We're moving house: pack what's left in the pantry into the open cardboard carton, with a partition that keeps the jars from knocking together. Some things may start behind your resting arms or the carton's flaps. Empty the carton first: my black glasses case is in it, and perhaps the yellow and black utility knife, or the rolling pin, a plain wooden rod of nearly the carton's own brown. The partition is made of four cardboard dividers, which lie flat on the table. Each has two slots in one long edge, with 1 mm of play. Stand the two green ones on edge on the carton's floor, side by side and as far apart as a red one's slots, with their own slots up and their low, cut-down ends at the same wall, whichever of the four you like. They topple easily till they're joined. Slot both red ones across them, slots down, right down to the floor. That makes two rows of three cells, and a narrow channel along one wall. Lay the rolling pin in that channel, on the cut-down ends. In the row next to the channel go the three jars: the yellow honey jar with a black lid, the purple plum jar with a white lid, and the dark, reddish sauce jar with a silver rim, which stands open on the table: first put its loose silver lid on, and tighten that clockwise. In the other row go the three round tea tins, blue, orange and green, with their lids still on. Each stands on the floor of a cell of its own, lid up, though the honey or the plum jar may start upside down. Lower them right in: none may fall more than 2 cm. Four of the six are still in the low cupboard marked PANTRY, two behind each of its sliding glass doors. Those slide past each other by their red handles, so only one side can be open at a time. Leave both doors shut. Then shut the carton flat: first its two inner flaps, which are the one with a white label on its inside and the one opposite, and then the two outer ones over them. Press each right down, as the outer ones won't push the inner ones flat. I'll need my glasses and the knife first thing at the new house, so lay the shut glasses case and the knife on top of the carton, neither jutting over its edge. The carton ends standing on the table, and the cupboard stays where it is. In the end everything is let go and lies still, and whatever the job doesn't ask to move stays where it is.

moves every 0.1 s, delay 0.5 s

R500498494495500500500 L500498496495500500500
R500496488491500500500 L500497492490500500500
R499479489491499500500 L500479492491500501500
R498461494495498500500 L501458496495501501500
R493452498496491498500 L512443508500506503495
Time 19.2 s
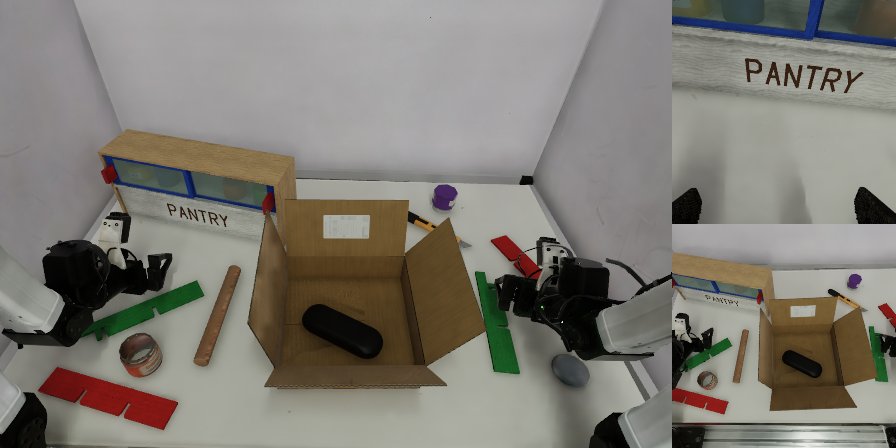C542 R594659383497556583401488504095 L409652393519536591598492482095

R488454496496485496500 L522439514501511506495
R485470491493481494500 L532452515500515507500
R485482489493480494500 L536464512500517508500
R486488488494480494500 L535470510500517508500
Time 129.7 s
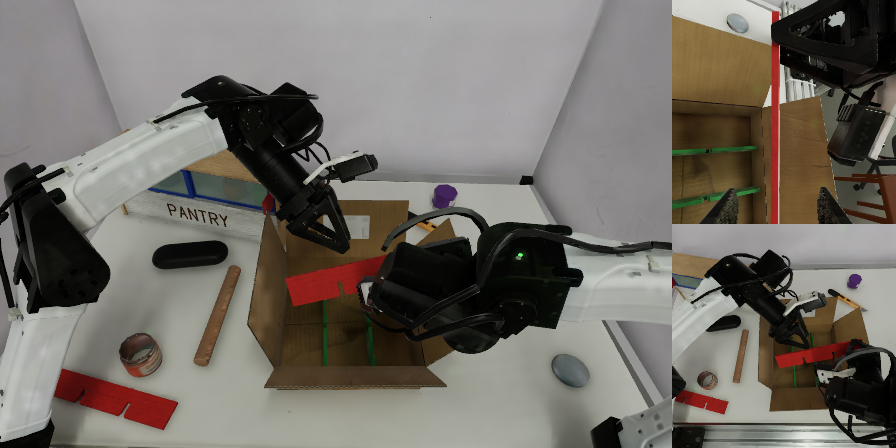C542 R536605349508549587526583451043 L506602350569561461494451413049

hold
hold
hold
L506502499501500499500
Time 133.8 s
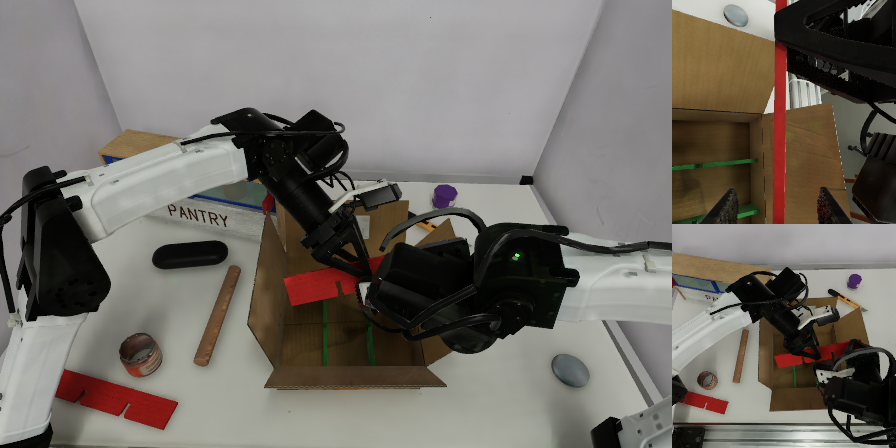C542 R536606349508549587525583451043 L513610346568563461494452413049

L500501500500500500495
hold
hold
hold
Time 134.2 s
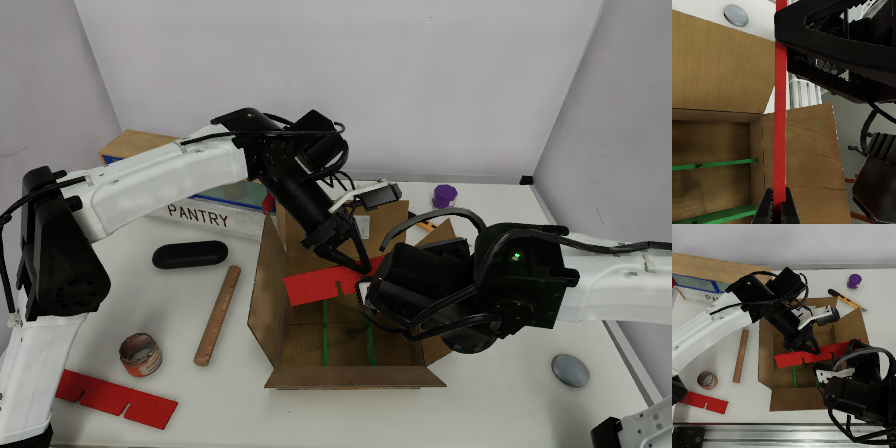C542 R536606349508549587525583451043 L513610346568563461494452413005

hold
hold
R500501500500500500522
R500501500500500500522
R500501500500500500517
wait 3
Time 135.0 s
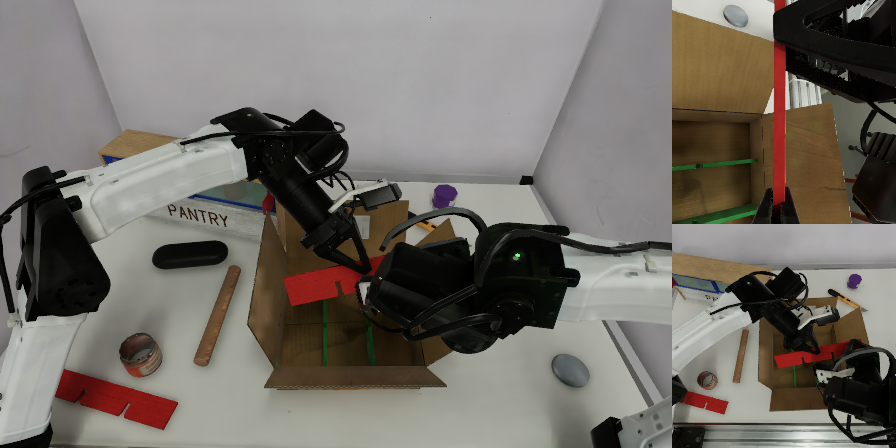C542 R536606349508549587525583451044 L513609346568563461494452412005

R505495490500502499500 L504504509505499499495
R511490480499504498500 L508508519511498498495
R510485468498504498500 L511510526515497497495
R508479463497504499500 L512513529517498497495
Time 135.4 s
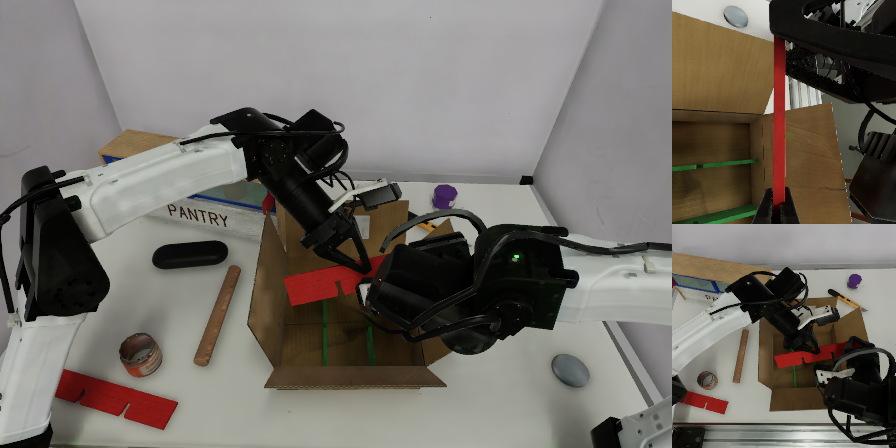C542 R536606349508549587526583451063 L513609346568563461494452412005

R514487470491507499500 L511513532519498498495
R522496479484510499500 L510514534520499498495
R530506490479513500500 L508513535522500499495
R531511496476513501500 L507513536524501499495
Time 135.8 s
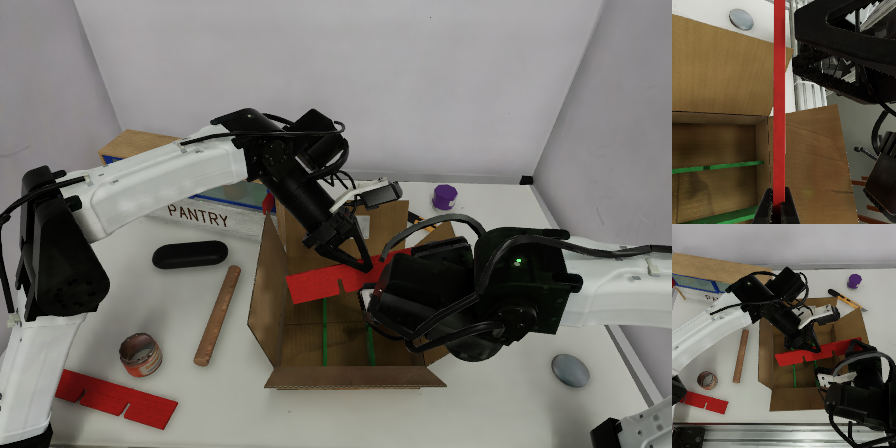C542 R537605345508550586526582450063 L514610348569564465495456410005

R533514498475513502500 L503511535525503500495
R532512497475512505500 L501510533527504501495
R530510494475510506500 L493519527524506507495
R529511492474508506500 L487529523521506512495
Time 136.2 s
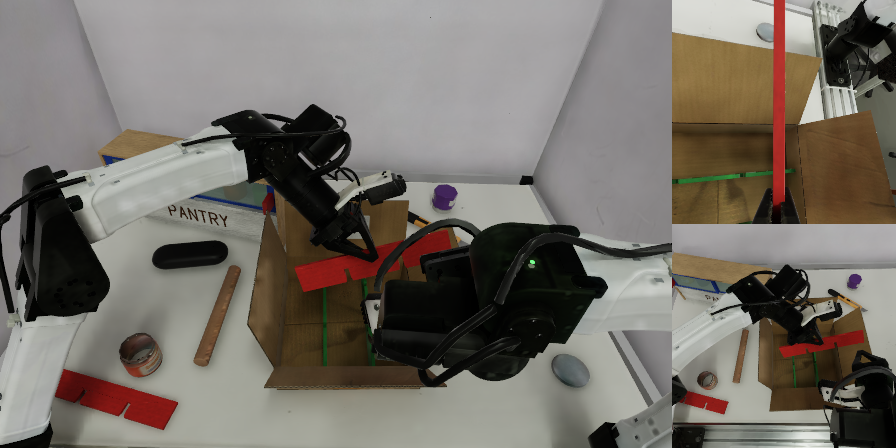C542 R538601336509557582523579443063 L517611354571566477495471404005

R526514490473506506500 L481541513514506517495
R524515488473505507500 L477551505508506520495
R520516486474503509500 L479557494502507521495
R517517485474502511500 L482557486499508521495
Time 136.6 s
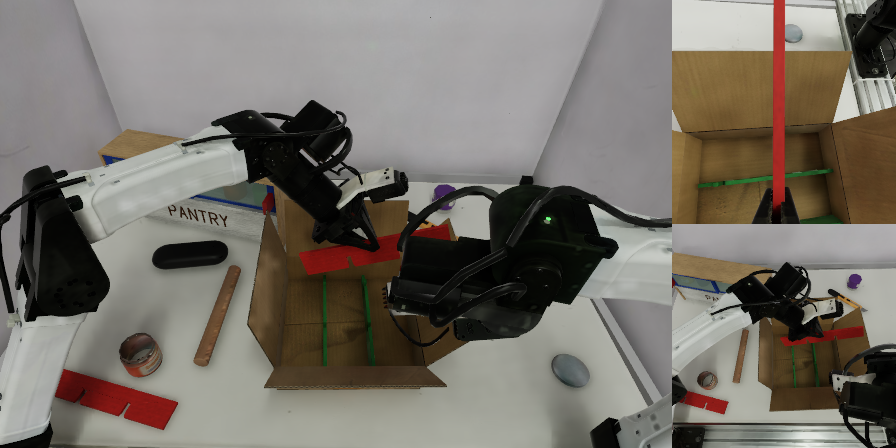C542 R547605337517575564507563423063 L517612361571570491492495400005

R511516485476501514500 L489552481499510518495
R505514486477501517500 L494551477498511516495
R499512487479500520500 L497552480498509513495
R495510488480500522500 L499550486498507510495
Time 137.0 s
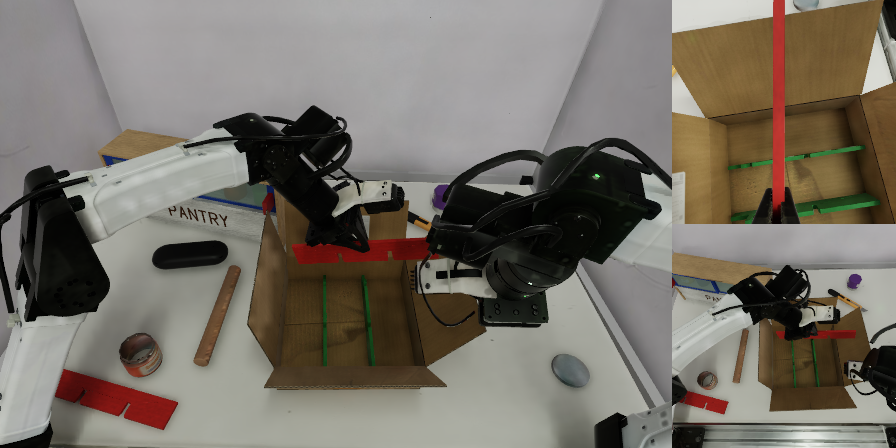C542 R555608337516587546496548412063 L513618364563577497487506401005

R491508491483499524500 L497548493497504509495
R489505492485499525500 L499542499498503506495
R487502495488498527500 L500533502499502505495
R485499496490498528500 L501529502499501504495
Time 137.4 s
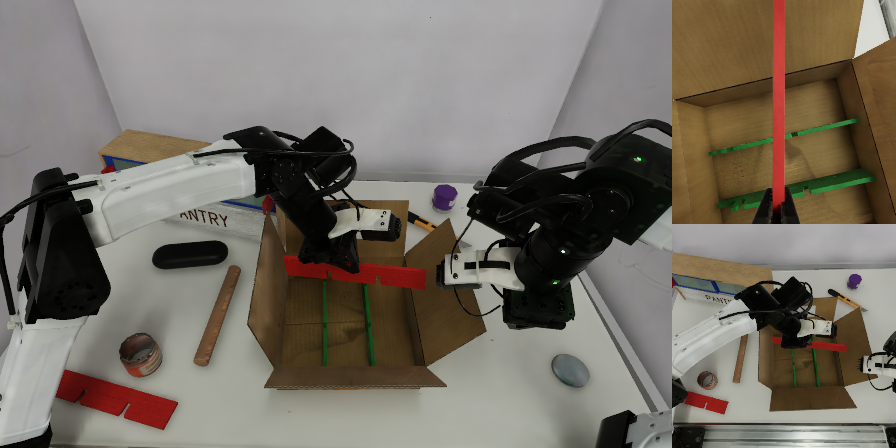C542 R561612335506596527484527405063 L510626359553584494479506402005

R484495499493497530500 L501524502499501504495
R483493500495497531500 L501523502499501504495
R484490502498497531500 L500522501498501504495
R484487504500496531500 L500522501498501504495
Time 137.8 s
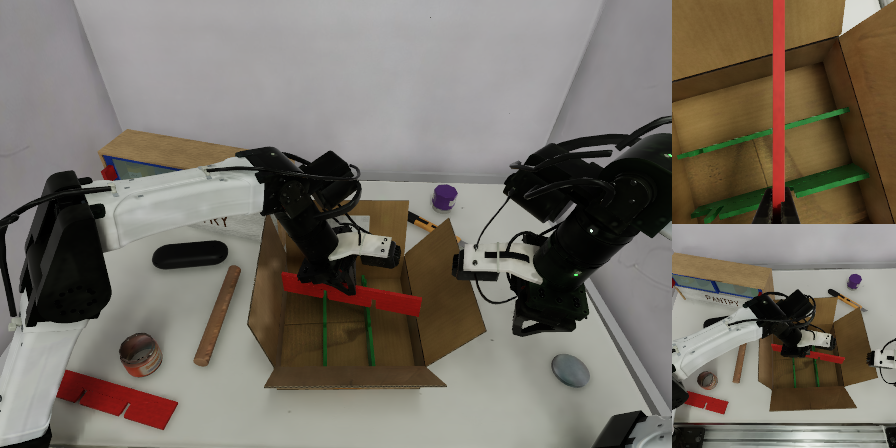C542 R563614333488598513475510404063 L509634355548587490476502403005

R485484505502496532500 L500520501498501504495
R485482507504496532500 L499515500499501503495
R487480507507496532500 L499506500
R488477508509496531500
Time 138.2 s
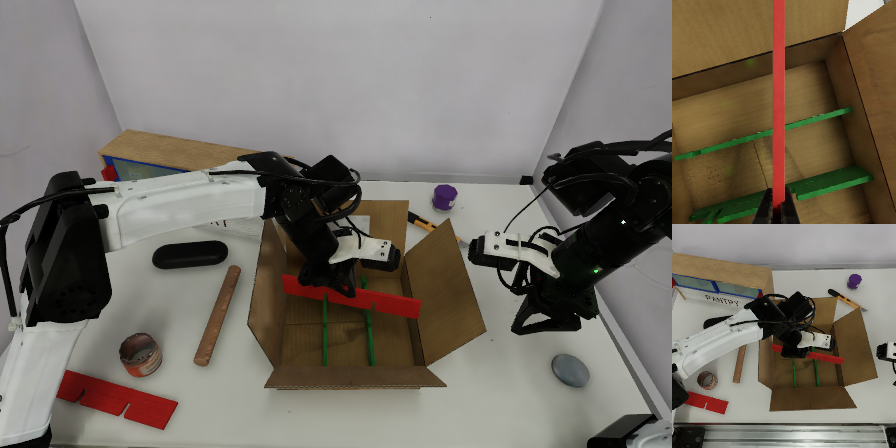C542 R562614334463592509469496405063 L509636355548587490476503403005

R491475509512497530500 L500496500
R493474509513498529500 L500496500
R492478506510497523500 L500496500
R493478505510497521500 L500496500
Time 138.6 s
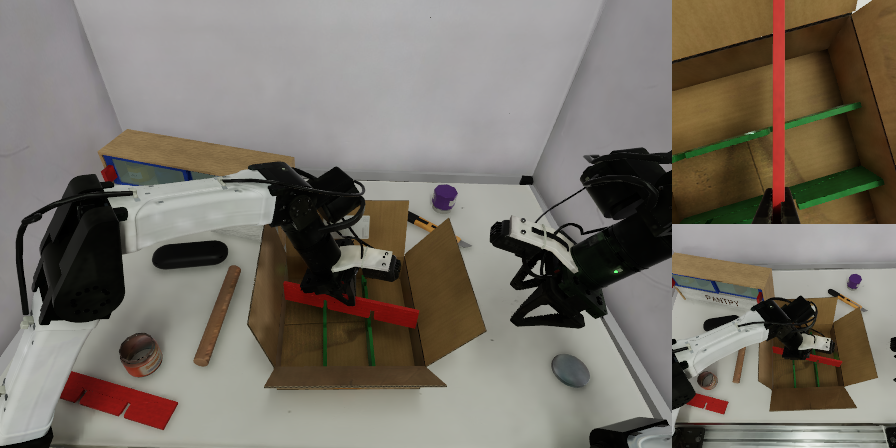C542 R562612337442580512468491406063 L509642356545589488475500403005

R494479504510496519500 L500497500
R497482504509498518500 L500497500
R497483503507498515500 L500497500
R497485503506498513500 L500497500
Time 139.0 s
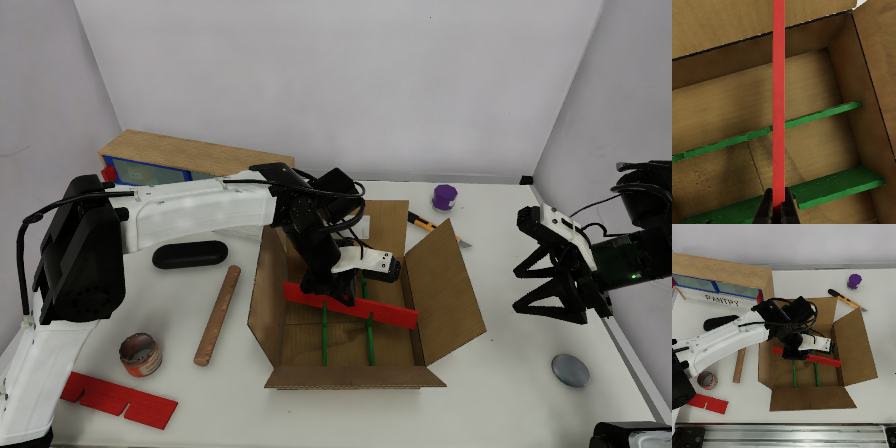C542 R563608339427565523465494406063 L509642356545589488475500403005

R499487503506499512500 L500497500
R502489504505501512500 L500497500
R501490502504501511500 L500497500
R498490501504499509500 L500497500
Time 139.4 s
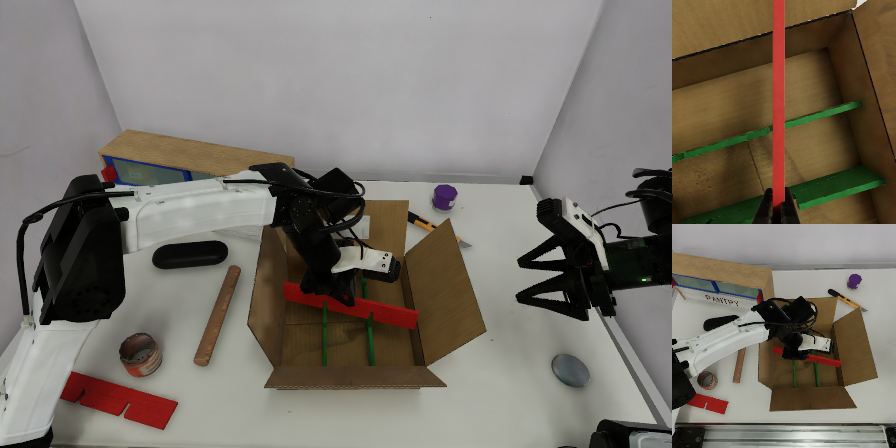C542 R564606341422556527465496406063 L509642356545589488475500403005

R496490500503498508500 L500497500
R495491500502497507500 L500497500
R496492500501497507500 L500497500
R496492500501497507500 L500497500
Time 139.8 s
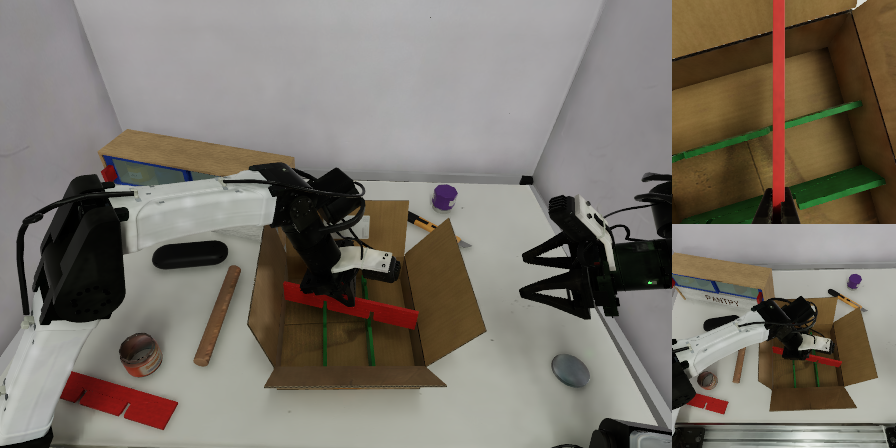C542 R565604342420550532463498407063 L509642356545589488475500403005

R496493500501498506500 L500497500
R497494499500498505500 L500497500
R498496499500499503500 L500497500
R499498499 L500497500
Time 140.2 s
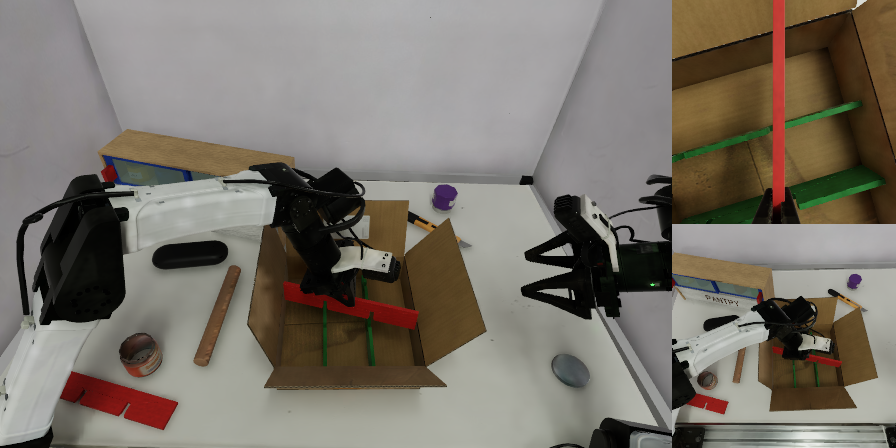C542 R565604342419548533462500407063 L509642356545589488475500403005

L500498500
L500498500
hold
hold
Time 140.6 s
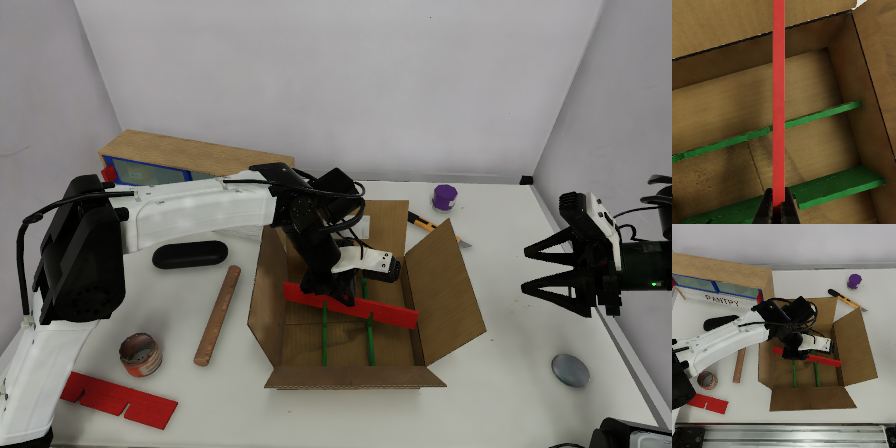C542 R564602342416543532464500407063 L509642356545589488475500403005

hold
hold
hold
L500502499
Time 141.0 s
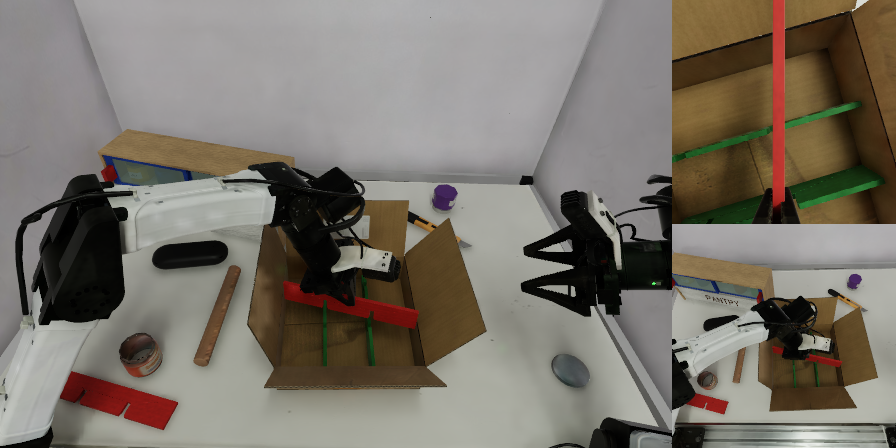C542 R564601342415543532464500407063 L509641356545589489475500403005

L500504499500499501495
L500508499
L500512500
L500512500
L501511500501498501495
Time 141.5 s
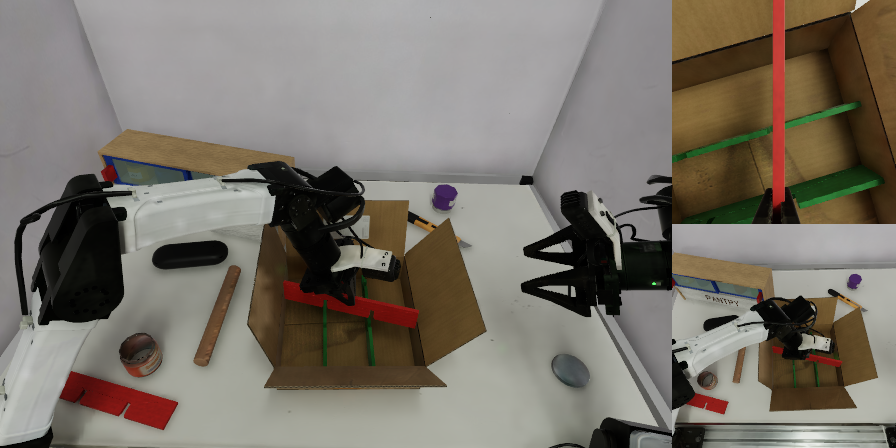C542 R564601342415543532464500407063 L509641356545589489475501403005

L502510501501496500495
L502510501501492500495
L502507501500488500495
L503504502500486499495
L504502503500485499495
L504502504500485499495
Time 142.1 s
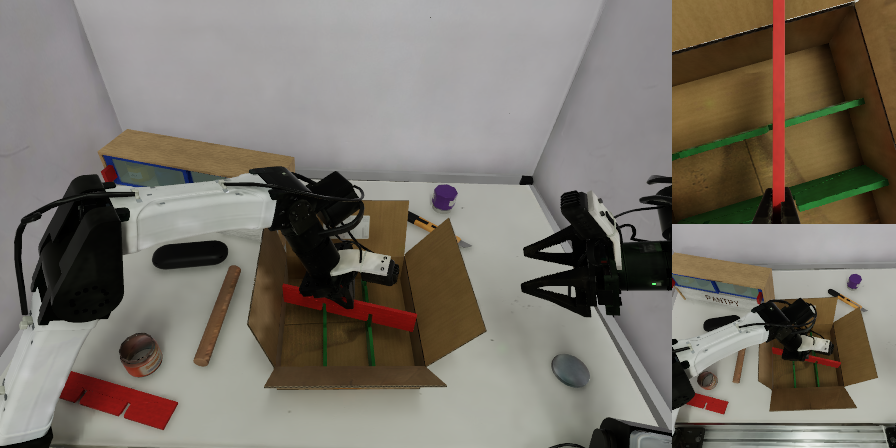C542 R564601342415543532464500407063 L509644355544589489475500403005

L503503504500486500495
L503504503500488500495
L502504502500490500495
L502503502500492500495
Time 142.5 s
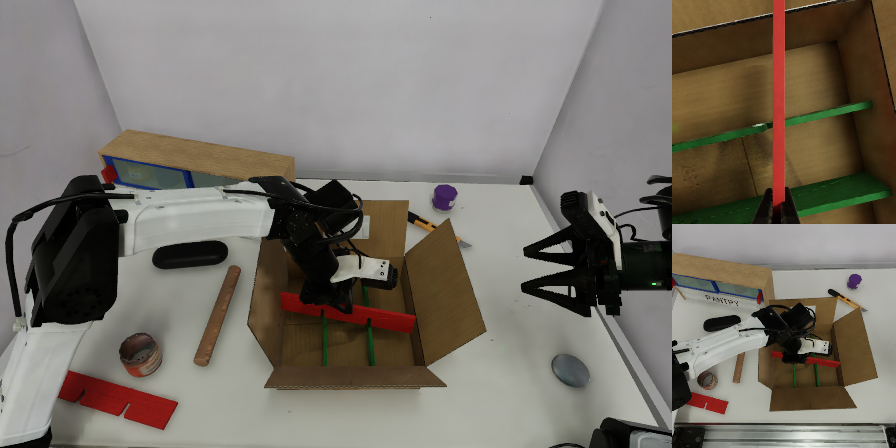C542 R564602342415543532464500407063 L508646355544589492483500402005

L502503502500492500495
L501503502500493500495
L501503502501493500495
L501503501501495500495
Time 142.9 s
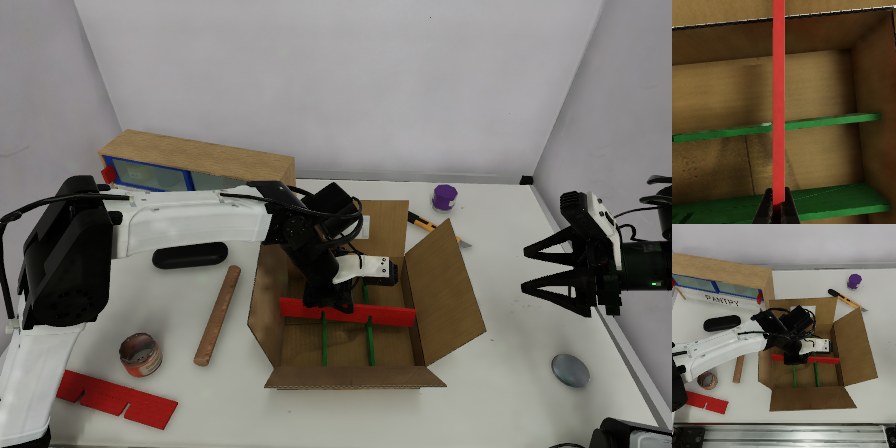C542 R564602342416543532464500407063 L509646355545589497494500400005

L501502501501496500495
L501502501500497499495
L501502502
L501502501
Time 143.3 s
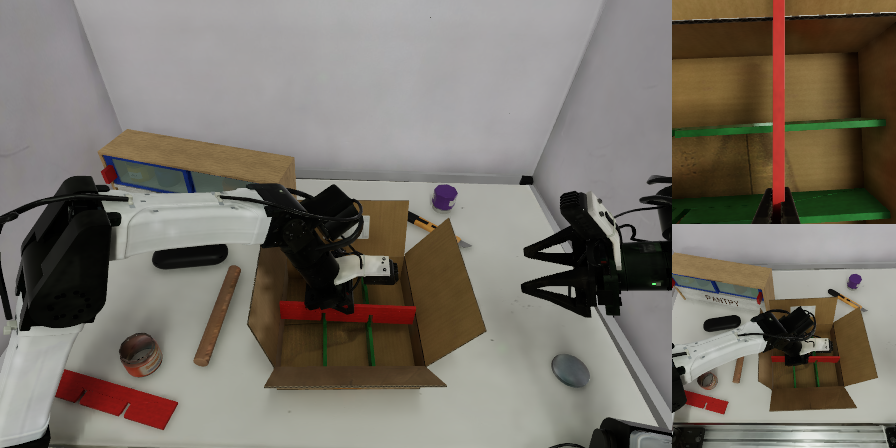C542 R564602342416543532464500407063 L509647355545589499499500400005

hold
hold
hold
hold
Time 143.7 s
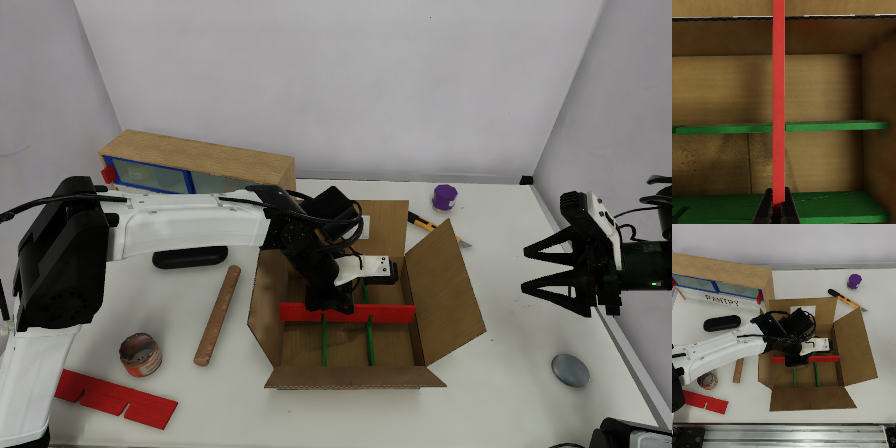C542 R564602342416543532464500407063 L509647355545589501501500400005

hold
L500503500
L501505500
L501508500
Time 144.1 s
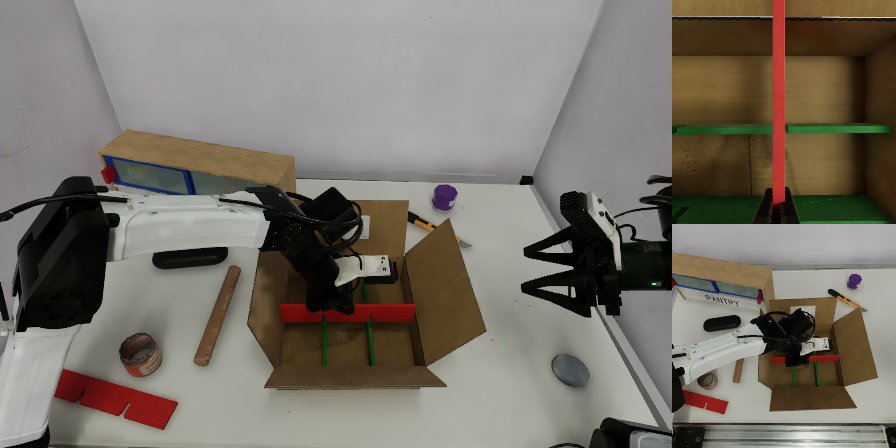C542 R564602342416543532464500407063 L509647356546589501503500400005

L501510500501499500495
L501511500
L501512500
L502510501
L502510501
L501509501
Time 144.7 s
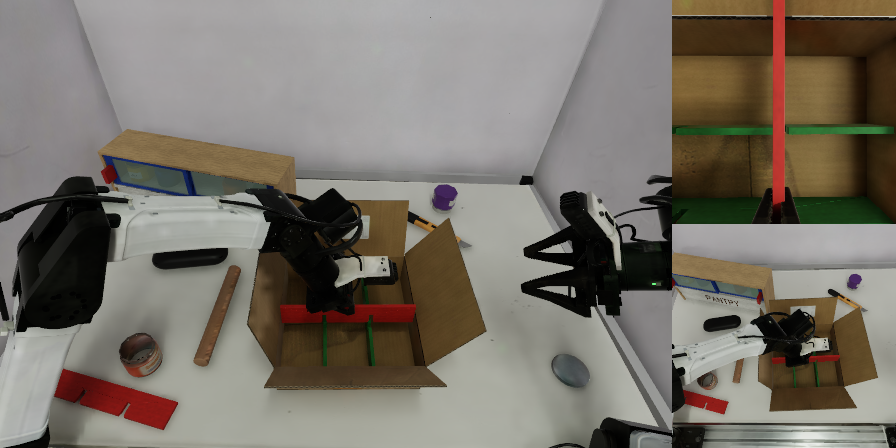C542 R564602342416543532464499407063 L509648356546589502503501400005

L501506501
L501505501
L501504500
L501505500
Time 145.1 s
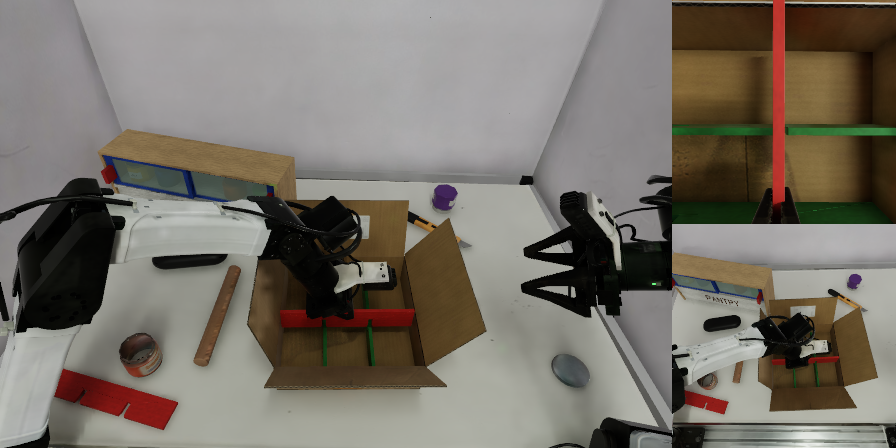C542 R564602342416543532464499407063 L509651356546589503504501400005

L500505500
L500505500
L500505500
L500505500
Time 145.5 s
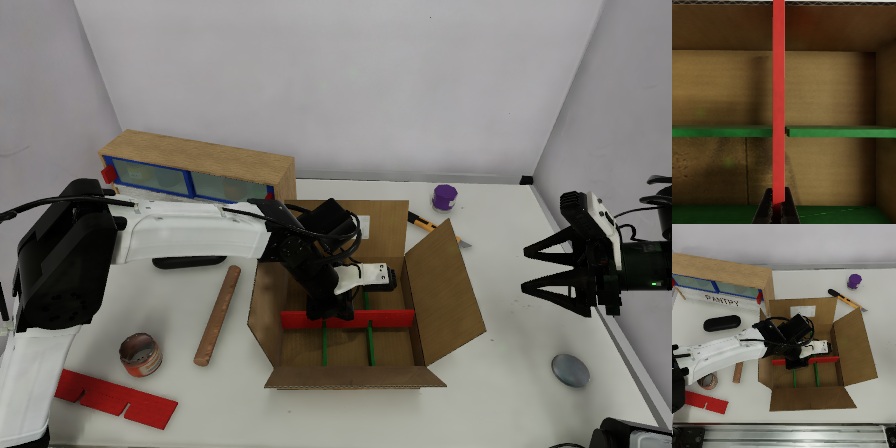C542 R564602342416543532464499407063 L509652356546589503504502400005

L500505500
L500505500
L500504500
L500504500
L500507500
L500510500
L500512500
L500514499
L499515498
L499515498
L499514499
L499514499
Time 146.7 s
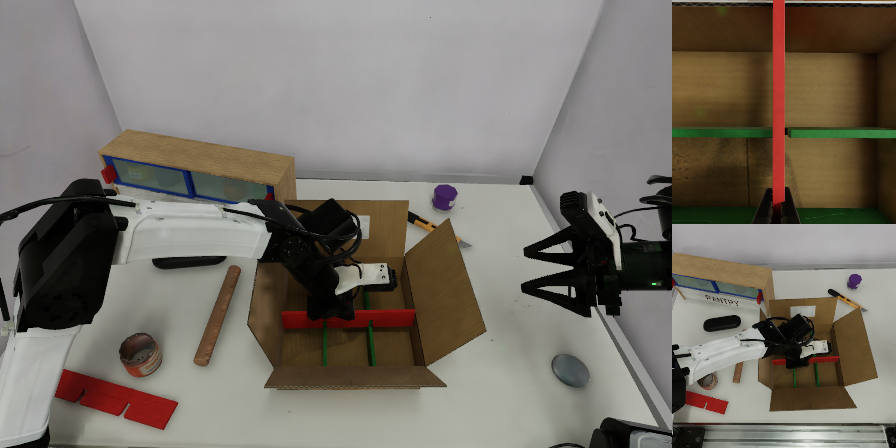C542 R564602342416543532464500407063 L510652356547588503504502400005

L499511500
L498509499
L499506500
L499506499
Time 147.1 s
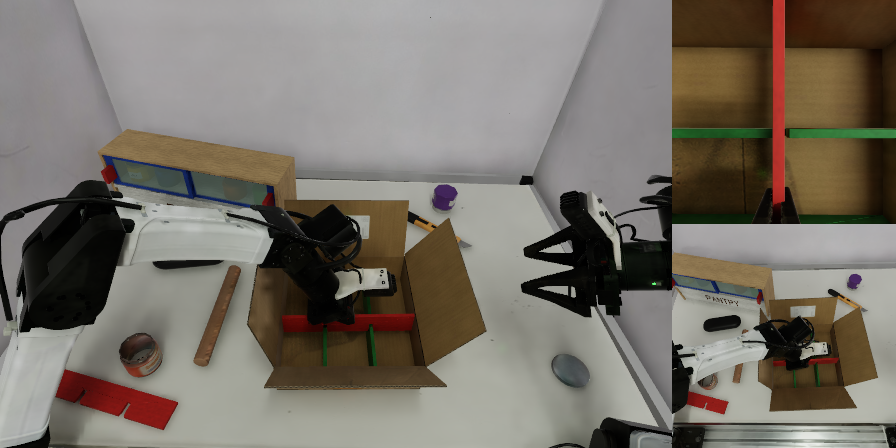C542 R564602342416543532464500407063 L510655356546589503503502400005

L498505499
L498505499
L498505499
L499504499
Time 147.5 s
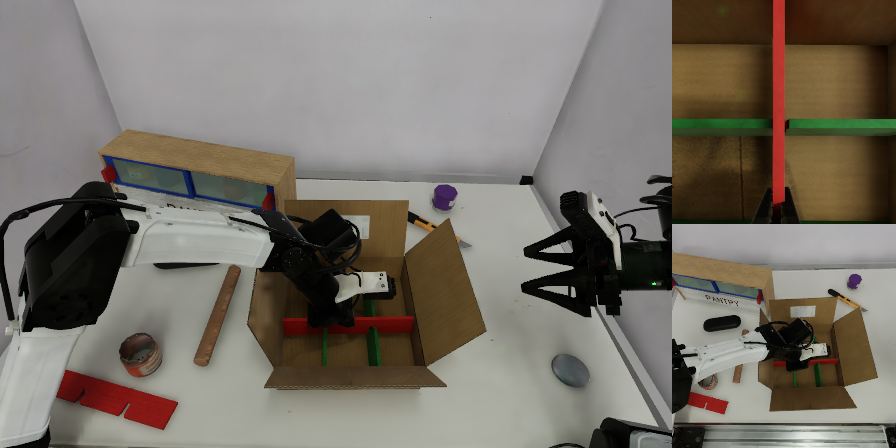C542 R564602342416543532464500407063 L510656356547588503503502400005

L499503500
hold
hold
hold
L500502500
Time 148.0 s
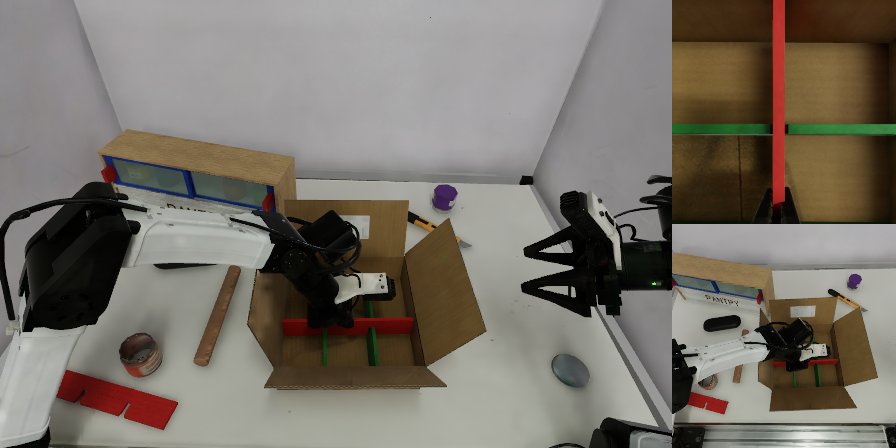C542 R564602342416543532464500407063 L510658355546589503503502400005

L500505500
L500508500500501500495
L501510501
L499510500499501501495
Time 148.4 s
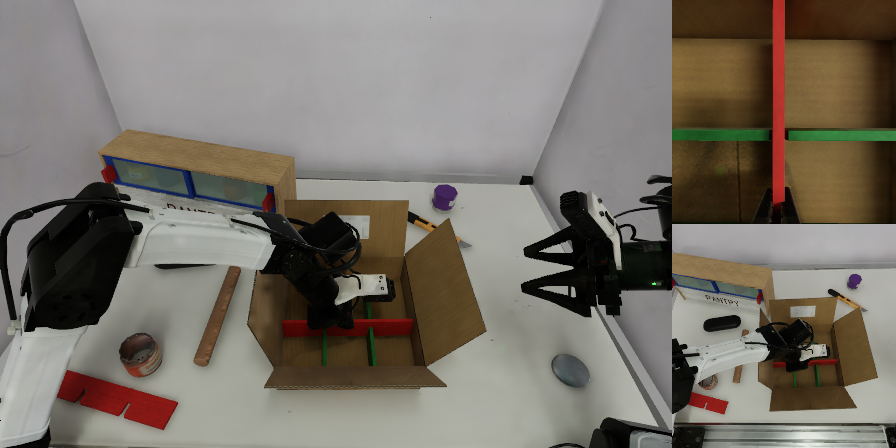C542 R564602342416543532464500407063 L509658355546589503504501400005

L498509499
L498505499
L498504499
L497504498
L497503498
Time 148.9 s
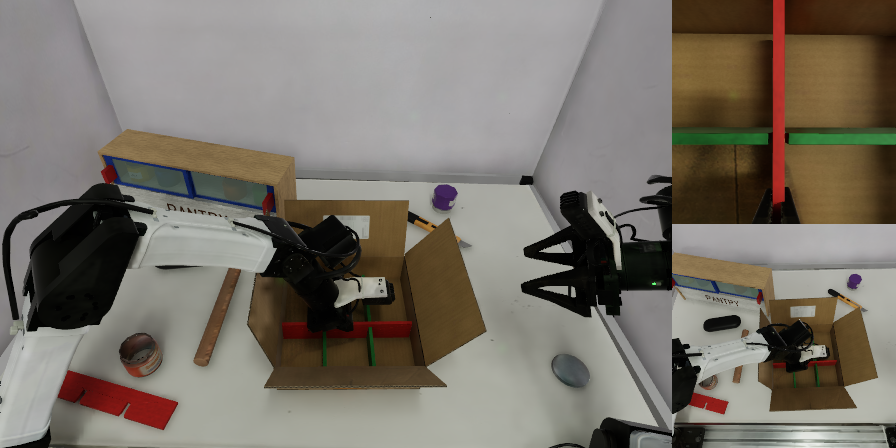C542 R564602342416543532464500407063 L509661355545589503504501400005

L497503498
L497503498
L497503498
L498503498
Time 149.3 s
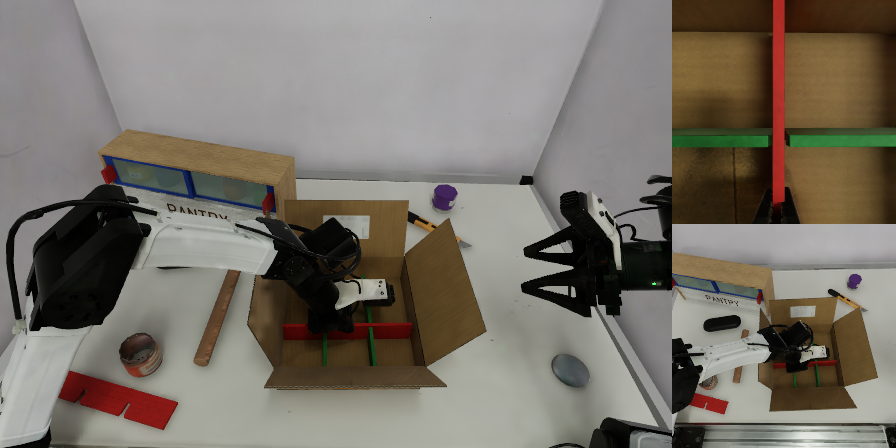C542 R564602342416543532464500407063 L510661356546589503504501400005

L498503498
L498503498
L498503498
L498503498
L498503497
L498503498499501502525
L498503497499501501525
L498503498499501501521
hold
L504493502
L504493501
L503485501500500499500
L501477500500499500500
L500466500
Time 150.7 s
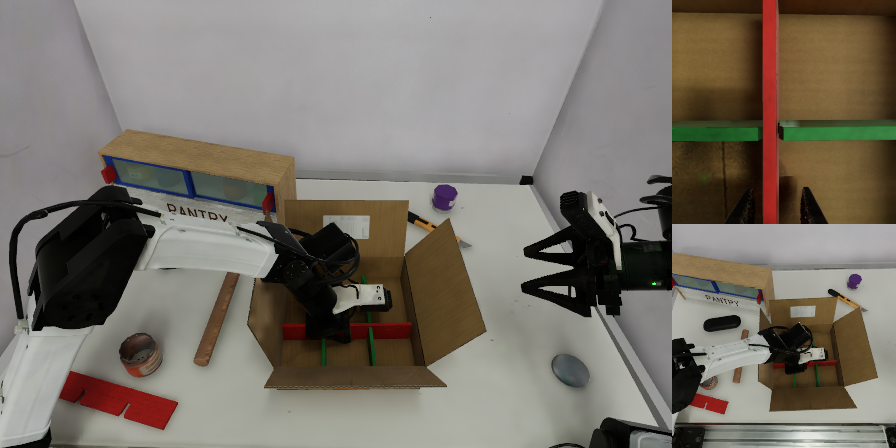C542 R564602342416543532464500407063 L508664355544590501503500400029

L501457501
L502446502
L503435503502499497500
L501424505505500493539
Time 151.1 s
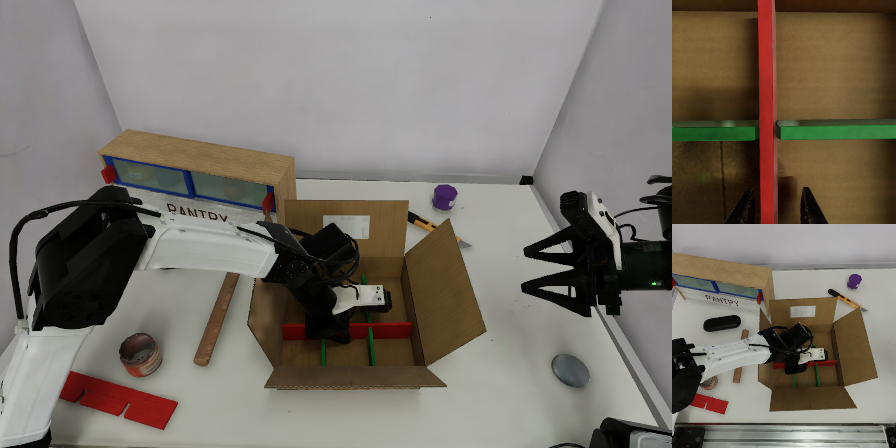C542 R564602342416543532464500407063 L508663354543590501503500400029

L497419507507501491539
L487418506509502489525
L480417508510502488500
L471417510512502487500
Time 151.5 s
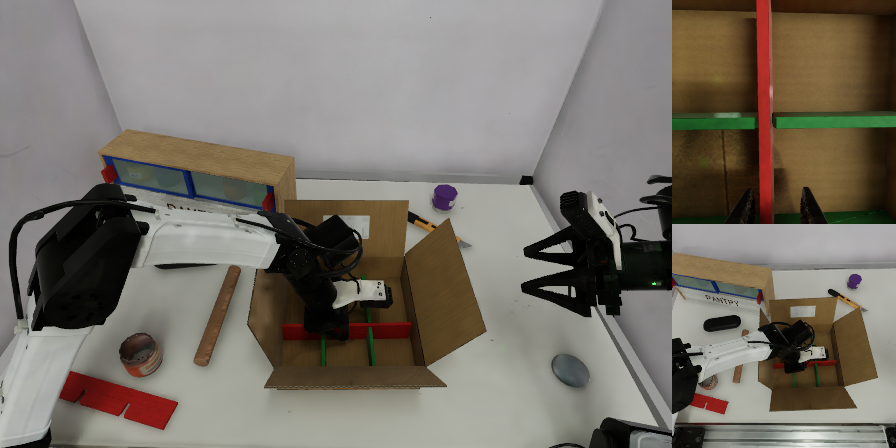C542 R564602342416543532464500407063 L507657354540592499503497400029

L463419509513502487500
L454427504513503489500
L448436498513503491500
L449450495512503493500
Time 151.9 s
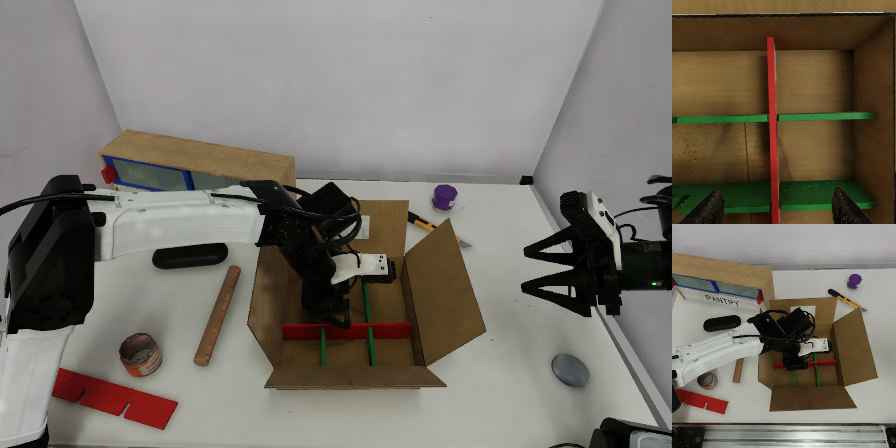C542 R564602342416543532464500407063 L507641354544590502501502400067

L451461492511503495500
L455468492510503496500
L455478489509503498500
L454485487508503499500
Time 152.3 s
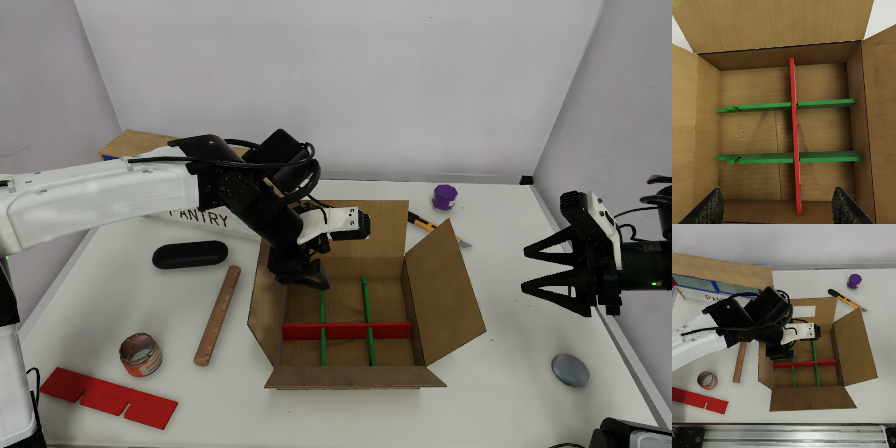C542 R564602342416543532464500407063 L495617356556582512499515401067

L453491485508503500500
L456500484506503501500
L459509483504503502500
L462517482502503504500
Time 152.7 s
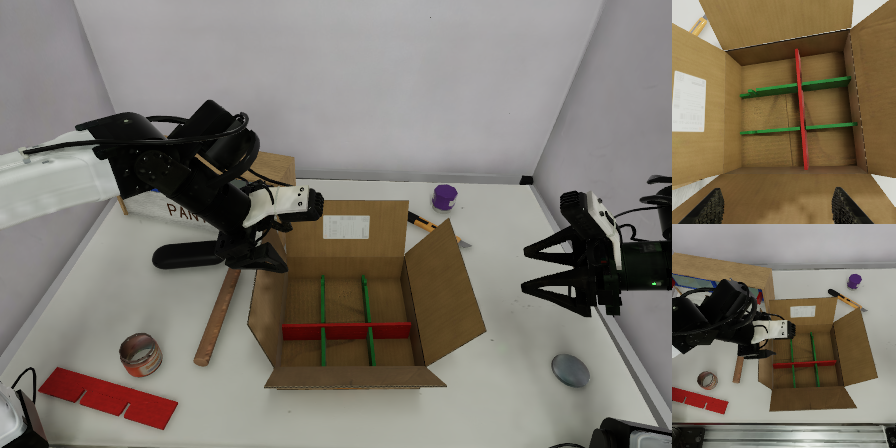C542 R564602342416543532464500407063 L483608354559579517498523403067

L466524482500503505500
L469526482498503505500
L471528482498503505500
L472530482497503506500
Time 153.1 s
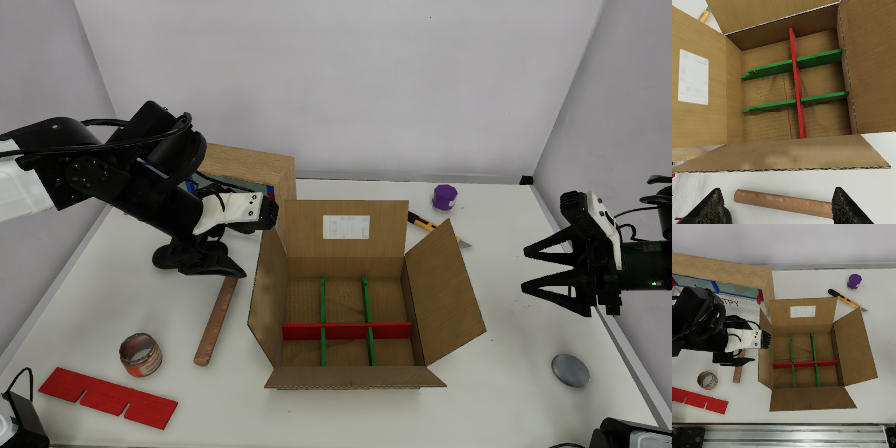C542 R564602342416543532464500407063 L467608348558579520494529405067

L474531481496503506500
L475531481496503505500
L475532480495503505500
L475533479495503505500
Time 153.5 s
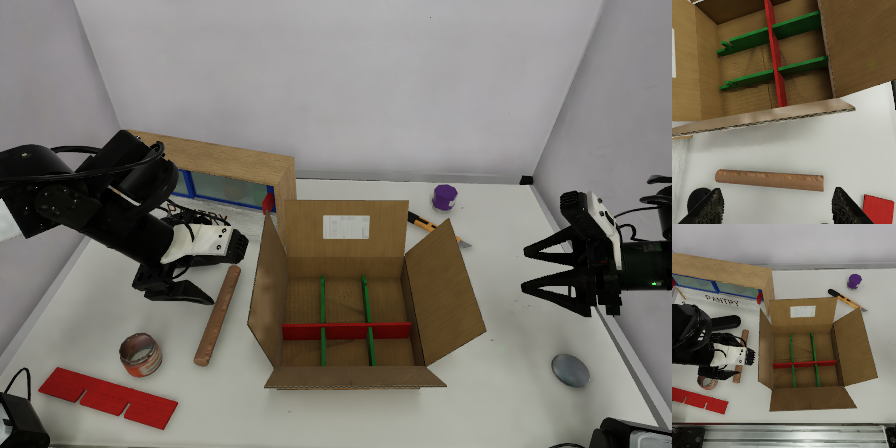C542 R564602342416543532464500407063 L458617343553583516489526404067

L477532479495503505500
L478533479495503505500
L478533478495502505500
L479531480495502504500
